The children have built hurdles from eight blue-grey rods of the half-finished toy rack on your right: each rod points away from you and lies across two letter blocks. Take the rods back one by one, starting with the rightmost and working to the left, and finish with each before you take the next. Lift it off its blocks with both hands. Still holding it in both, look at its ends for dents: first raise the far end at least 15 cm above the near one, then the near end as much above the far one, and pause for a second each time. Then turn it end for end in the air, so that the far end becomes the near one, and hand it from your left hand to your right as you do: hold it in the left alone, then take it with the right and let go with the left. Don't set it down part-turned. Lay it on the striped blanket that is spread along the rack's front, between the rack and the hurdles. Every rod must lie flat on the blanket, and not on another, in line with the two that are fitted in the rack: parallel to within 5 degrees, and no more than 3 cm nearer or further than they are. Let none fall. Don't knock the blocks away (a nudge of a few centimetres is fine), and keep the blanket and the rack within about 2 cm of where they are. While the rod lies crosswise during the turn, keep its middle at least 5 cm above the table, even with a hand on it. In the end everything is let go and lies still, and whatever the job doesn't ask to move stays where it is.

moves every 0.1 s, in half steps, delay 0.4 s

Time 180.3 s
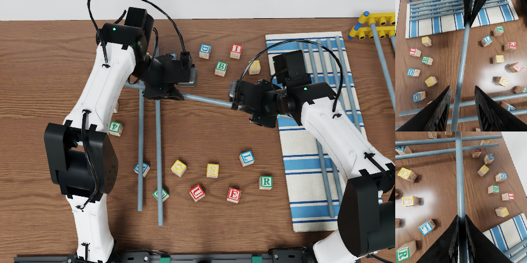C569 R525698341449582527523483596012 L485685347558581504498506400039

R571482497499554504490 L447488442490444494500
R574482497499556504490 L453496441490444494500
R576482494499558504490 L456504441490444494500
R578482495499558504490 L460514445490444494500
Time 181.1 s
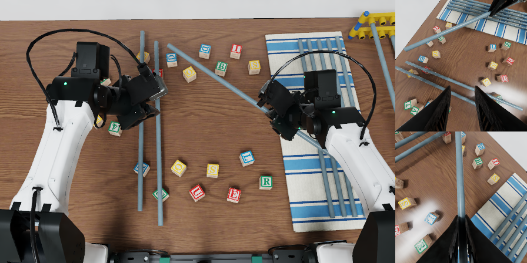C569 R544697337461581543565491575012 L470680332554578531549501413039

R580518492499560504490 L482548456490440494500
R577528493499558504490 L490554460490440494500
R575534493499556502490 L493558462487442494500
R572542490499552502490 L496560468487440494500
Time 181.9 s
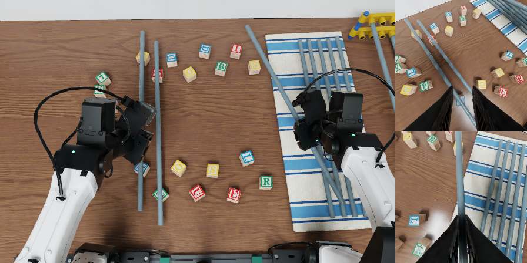C569 R564706333482583553595499532012 L467693320536579551587493450031

R533546492495524496490 L488540490496452499500
R528540498498518496490 L490540494497456500500
R527542496498516496490 L493548489494458500500
R524530494498512496490 L486540488494468500500
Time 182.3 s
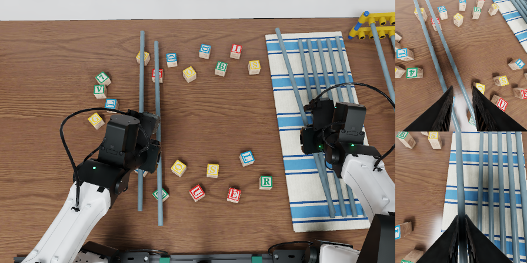C569 R571715332490583555599503515012 L469702317525580554596488473031

R521524497500510494490 L487532491497470500500
R520520501502510494490 L488528492499474502500
R518524500500508494490 L491532489497476503500
R518524497500508494490 L491530489497478503500
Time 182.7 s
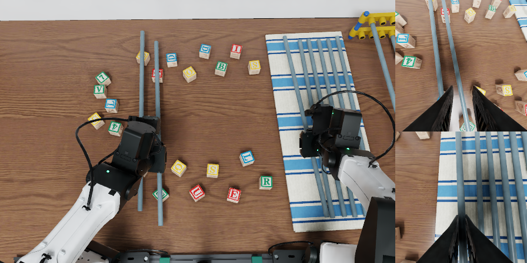C569 R572721331491584554599504510012 L470706318516581557599487491031

R518518497500508494490 L491524489500482503500
R518516497500508494490 L489524491500486503500
R517516499501508493490 L489524488500490503500
R518516500501508493490 L491528489499492504500
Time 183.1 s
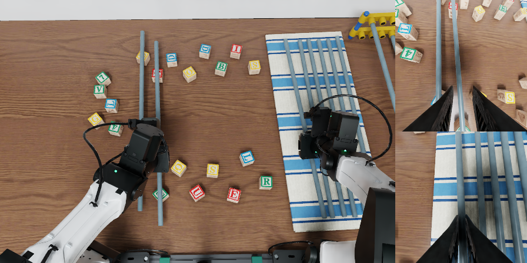C569 R572724332492583554599504510012 L470709318511581557599486501031

R517512499500508494490 L492522488499494504500
R517508496500506494490 L490518487499494504500
R517506496500506494490 L489514488500496506500
R517506496500508494490 L489514488500498506500
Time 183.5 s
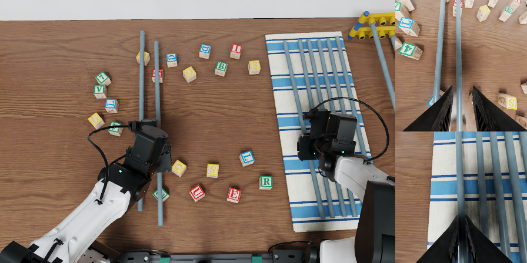C569 R573726332492583555599503510012 L470711318509581558599485506031

R517506496500508494490 L489512488
R517506496500508494490 L489512488
R515506497500506494490 L492508491
R513504498498506496490 L495500496
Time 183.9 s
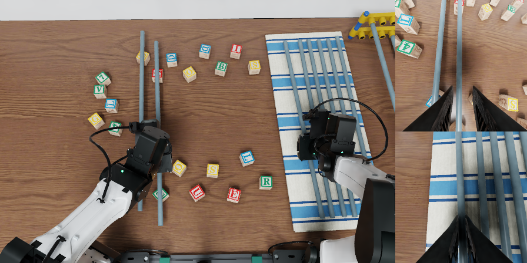C569 R573727332492583555599503510012 L470711318508581558599485507031

R508504497
R507502498 L500494503
R505502497 L502496501
R504502498
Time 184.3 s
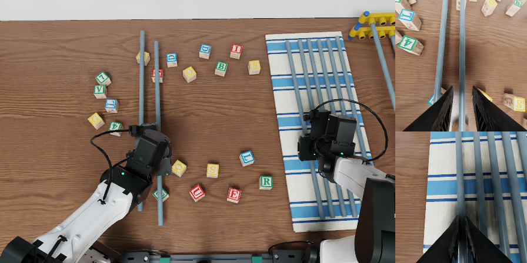C569 R574727332494583556600502508012 L469714316506582557599488508031

R503502497
R503502497
R503502497
hold
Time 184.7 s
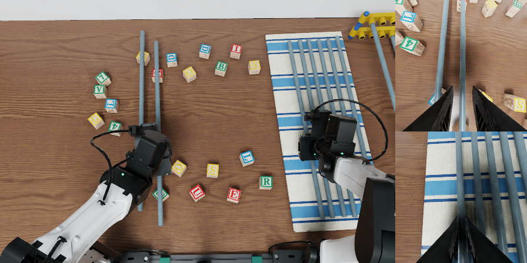C569 R574727332495583556600501507012 L469713317506582558599487508031

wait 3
R501502498500500500514
R498502499500500500506
hold
R490498502502494501500
R490498502502494501500
R490498502502494501500
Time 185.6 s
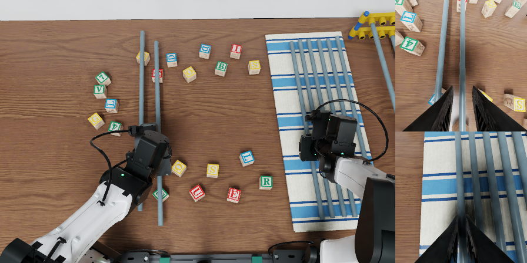C569 R576728331497584555600500504021 L469713317506581558599487508031

R492500501
R495488506506494500500
R497474510510496498500
R499452517517496499500
R499430526524498497500
R478414531523498498500
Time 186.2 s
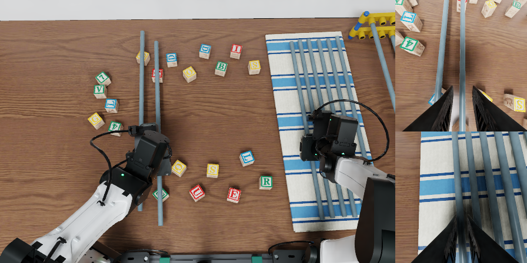C569 R576728331497584555600500504017 L469713317506581558599487508031

R458410530514498502500
R457420532512498505500
R450414552516502506500
R439418556515504510500
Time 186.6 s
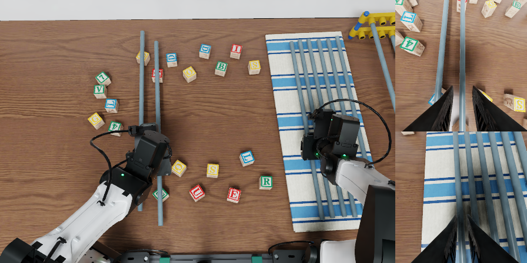C569 R575723332497581559600499505017 L469713317506581558599487508031

R422422554512504513500
R447430550514506512500
R444438547511506512513
R435444545507506514513
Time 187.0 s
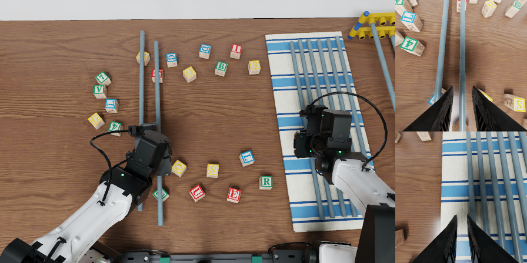C569 R566718332493583555600502509017 L469713317506581558599487508031

R416444549504504517507
R440452543505506515500
R438454542505506515500
R428458541504506517500
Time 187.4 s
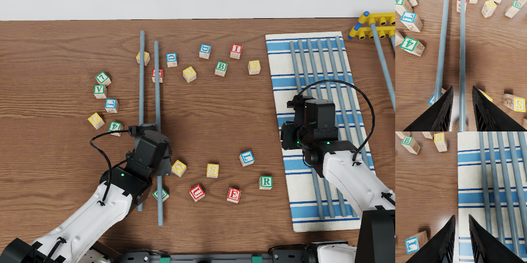C569 R556713335489583555599506510030 L469713317506581558599487508031

R409454545503504518500
R432456539505506515500
R432458539504506517500
R427460540503506518500
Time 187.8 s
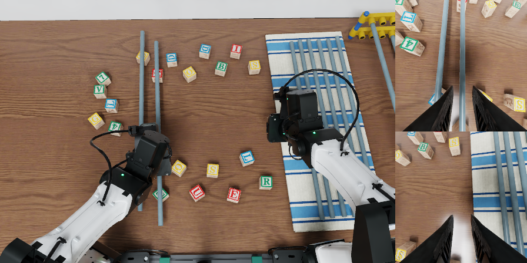C569 R546711339484584552599513509030 L469713317506581558599487508031

R407458544502502520500
R429460537504502517500
R426460534503504518500
R416462534502502520500
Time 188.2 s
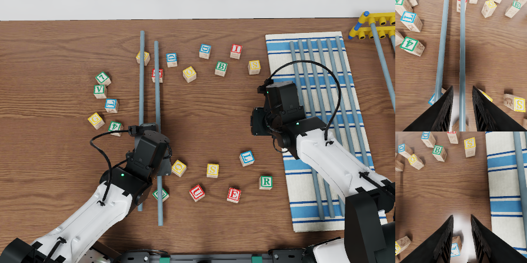C569 R535710342480585549598518508030 L469713317506581558599487508031

R398462539499500523500
R423464532502502520500
R422466530500502521500
R412466530500502521500
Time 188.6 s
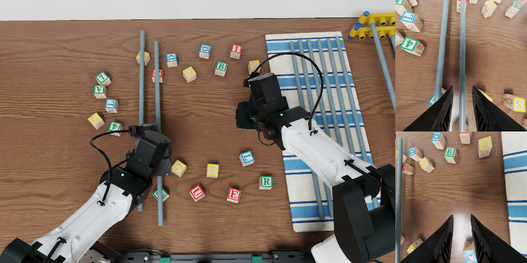C569 R525709345476585547597523507030 L469713317506581558599487508031

R392466534499500523500
R415468525499500520500
R417468526500500521500
R413470528499500523500
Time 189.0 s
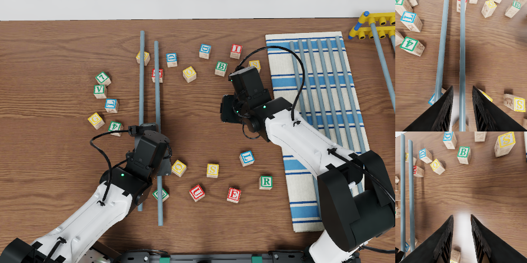C569 R514709348472584545596529506030 L469713317506581558599487508031

R395472531498498524500
R415472522499498520500
R415474519499498520500
R410476523499500520500
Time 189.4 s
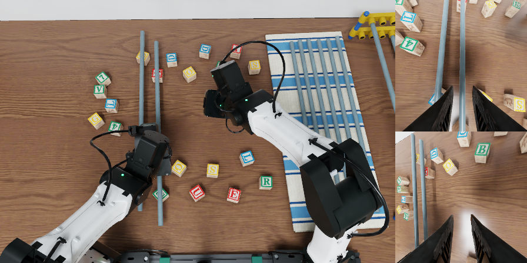C569 R503709351466584543594535505030 L469713317506581558599487508031

R400478525499500520500
R416480518499498517500
R429480515500500516500
R436480516501500514500
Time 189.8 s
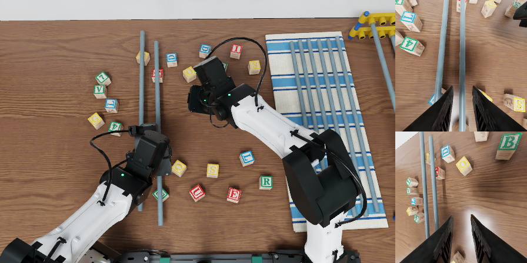C569 R492710354461583541591540505030 L469713317506581558599487508031

R437480515502500513500
R443482512501498511500
R450480512502500510500
R454476514504500511500
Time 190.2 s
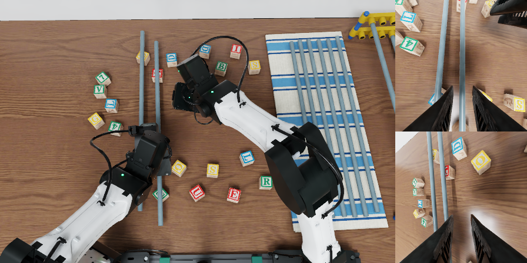C569 R483712355458582539590544504030 L469713317506581558599487508031

R461474512504500511500
R464476511505498510500
R463478513505498510500
R460480513505498510500
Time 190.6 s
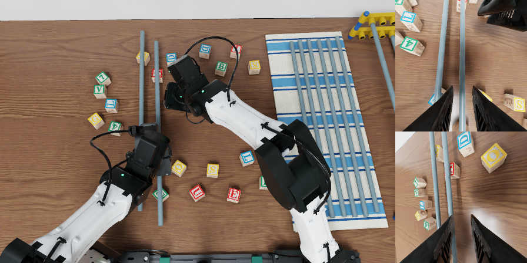C569 R478715356457582538589545504030 L469713317506581558599487508031

R460478510505498510500
R464474511505500510500
R468468512507500511500
R470466514508500509500
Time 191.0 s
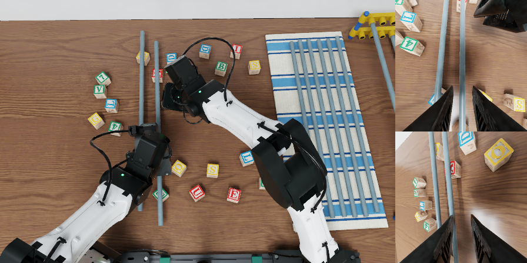C569 R476716356457582537589545503030 L469713317506581558599487508031

R470466514508498509500
R471468512508498509500
R477472509505498510500
R488486505
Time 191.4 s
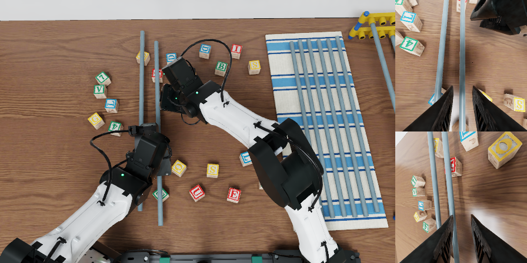C569 R475717355457583536589545503030 L469713317506581558599487508031

R495492503
R496496502
hold
hold
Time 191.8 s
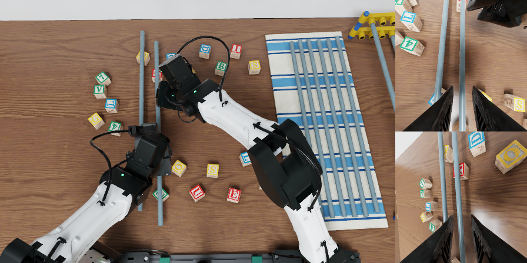C569 R472713357454580539588548505030 L469713317506581558599487508031

hold
hold
hold
hold
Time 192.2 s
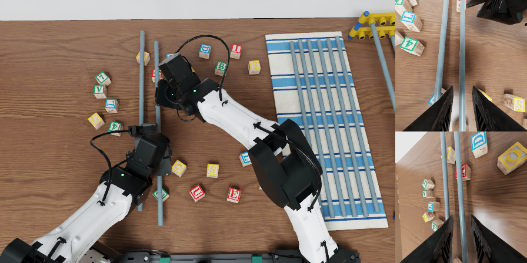C569 R472713357453579539587549505030 L469713317506581558599487508031

hold
R499504502 L500502503
R497506503 L499504504
R494518508 L499514510
R490524512 L497524513
R485532514 L494536513
R484532513 L491538511495500503500
R485526511 L489536509495500503500
R489518507 L486528507495498503500
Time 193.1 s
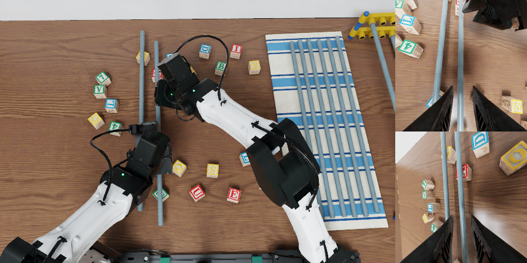C569 R470715358453579539587549505030 L470713319507580560599485507031

R490512505 L488526505495498503500
R490510505 L488522508
R488512505 L488524508496498505500
R489514504 L488524508496500505500
